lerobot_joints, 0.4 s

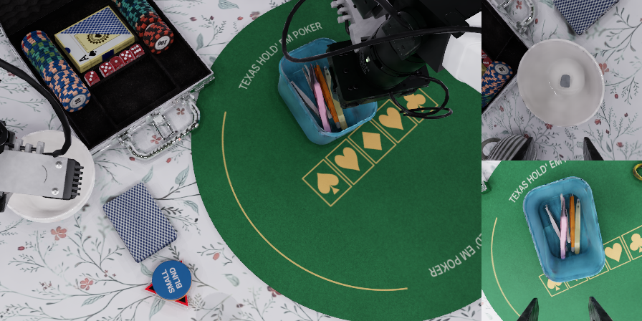R joints 32 114 103 -66 -1 17, 365 -168 147, 19 12 -97, 26 -96 -7, 42. L joints -33 81 61 -51 1 65, 258 231 133, 27 -19 -94, -95 11 -30, 39. Camera -16 6 879, 36 -5 -93, -1 -100 5
{"right_j1.pos": 32.3, "right_j2.pos": 113.8, "right_j3.pos": 102.8, "right_j4.pos": -66.0, "right_j5.pos": -0.6, "right_j6.pos": 17.3, "right_grip.pos": 44, "left_j1.pos": -32.9, "left_j2.pos": 81.3, "left_j3.pos": 61.0, "left_j4.pos": -50.7, "left_j5.pos": 1.0, "left_j6.pos": 65.1, "left_grip.pos": 42}

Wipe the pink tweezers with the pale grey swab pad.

{"right_j1.pos": 32.3, "right_j2.pos": 113.8, "right_j3.pos": 102.8, "right_j4.pos": -66.0, "right_j5.pos": -0.6, "right_j6.pos": 17.3, "right_grip.pos": 44, "left_j1.pos": -32.7, "left_j2.pos": 80.3, "left_j3.pos": 62.2, "left_j4.pos": -52.6, "left_j5.pos": 1.0, "left_j6.pos": 65.8, "left_grip.pos": 42}
